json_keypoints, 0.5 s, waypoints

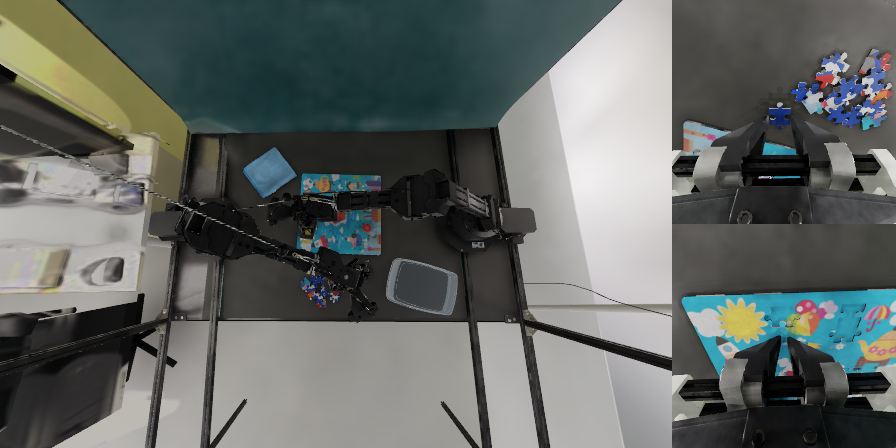R 11 92 22, 0 -2 -100, 100 -4 0, 4. L -178 -29 34, 0 3 -100, -37 93 3, 26. Camera -156 -10 807, 20 2 -98, 0 -100 -2
{"right": {"points": [11.3, 93.9, 142.0, -0.9, 92.4, 22.0, 22.9, 91.5, 22.0]}, "left": {"points": [-178.6, -32.7, 154.2, -186.5, -7.8, 34.9, -169.8, -50.2, 33.7]}}

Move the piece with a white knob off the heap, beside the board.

{"right": {"points": [11.1, 92.8, 142.2, -0.5, 92.0, 22.3, 22.0, 91.1, 22.2]}, "left": {"points": [-173.9, -43.8, 144.3, -180.9, -25.1, 24.4, -167.4, -61.0, 24.2]}}
